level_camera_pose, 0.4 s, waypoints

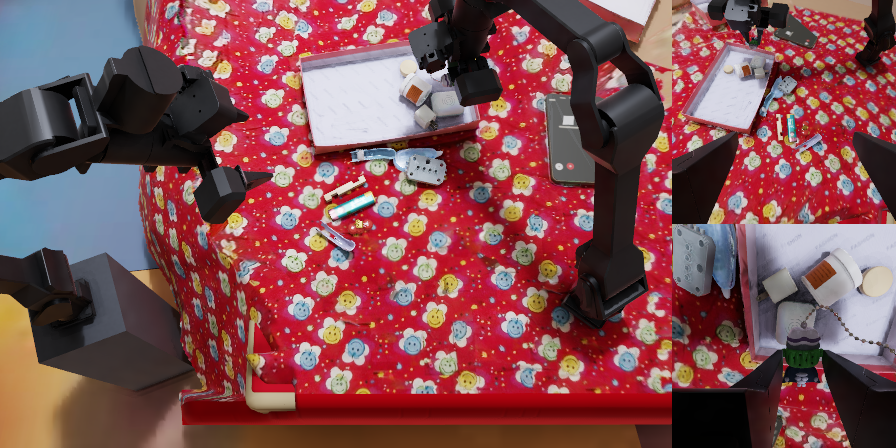R 179 817 564, 0 100 1, -21 -1 98, 25. L -116 649 348, 70 66 28, 38 -2 -93, 86. Camera 934, -2 94 35, 100 2 0
R545704391500600501479499598025 L471662337570566528538498407086

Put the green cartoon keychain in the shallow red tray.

R543716407500600501488499599000 L471662337570565528538498407086
